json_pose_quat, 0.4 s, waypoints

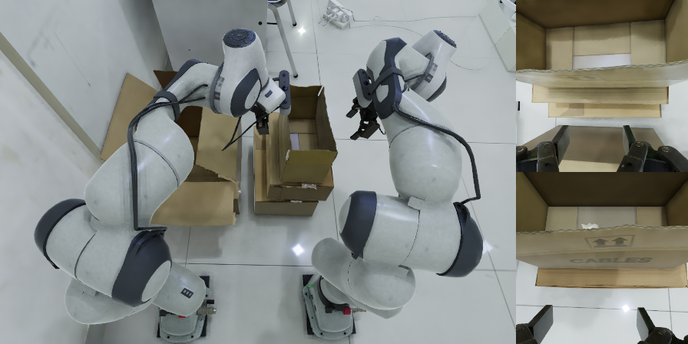R 459 -311 394, -2 37 -93, 100 -2 -4, 88. L 455 -30 424, 10 -20 -97, -99 1 -11, 62. Camera -116 20 1165, 47 -3 -88, -2 -100 2
{"right": {"position": [0.459, -0.311, 0.394], "rotation": [0.142, -0.705, -0.685, -0.121], "gripper": 0.088}, "left": {"position": [0.455, -0.030, 0.424], "rotation": [0.034, 0.695, -0.710, 0.108], "gripper": 0.062}}

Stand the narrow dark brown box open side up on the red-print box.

{"right": {"position": [0.457, -0.310, 0.397], "rotation": [0.138, -0.695, -0.695, -0.125]}, "left": {"position": [0.450, -0.022, 0.420], "rotation": [0.036, 0.699, -0.707, 0.106], "gripper": 0.088}}
